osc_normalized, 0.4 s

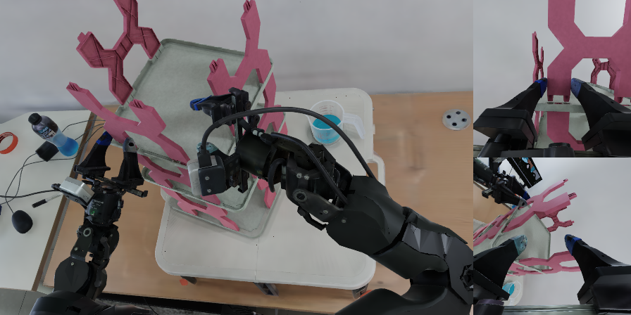R 308 21 495, 46 88 -14, 43 -8 90, 66. L 338 208 409, 83 -25 50, -28 -96 0, 41. Camera -3 -203 993, 44 27 -86, 14 -96 -23

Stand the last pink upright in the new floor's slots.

[0.000, 0.000, 0.000, 0.000, 0.000, 0.000, -0.41, 0.004, -0.001, -0.037, -0.007, 0.001, -0.002, 1.00]
